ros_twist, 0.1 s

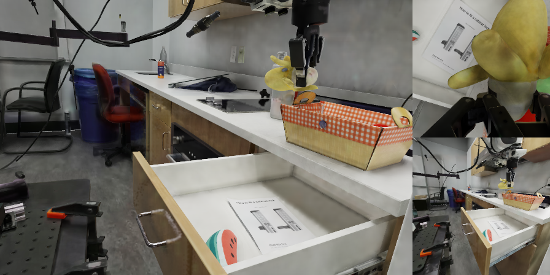R 657 33 170, 12 3 -99, 86 49 12, 38. Camera 227 -467 207, 36 89 -28, 93 -36 6

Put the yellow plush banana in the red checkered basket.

twist: {linear: {x: 0.217, y: -0.001, z: 0.004}, angular: {x: -0.01, y: -0.09, z: 0.00}}
gripper: {position: 0.000}
